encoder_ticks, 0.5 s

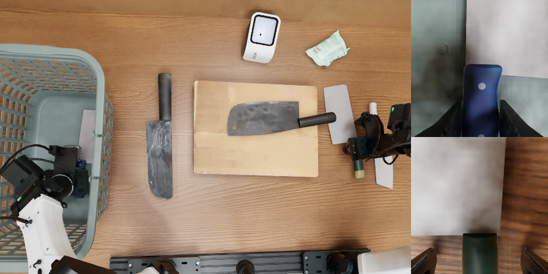R joints -16 116 73 -47 0 -23, 337 -349 15, -2 0 -100, 12 -99 0, 66. L joints 47 110 65 -37 11 48, 269 490 24, 23 -4 -97, -1 -100 4, 27. Camera 296 205 851, 9 -9 -99, -1 -100 9
1868,3366,2875,1510,2048,1784,66,2587,3303,2789,1630,2176,2595,27

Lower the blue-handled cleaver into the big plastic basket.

1868,3366,2875,1510,2048,1784,69,2586,3318,2783,1648,2176,2593,0
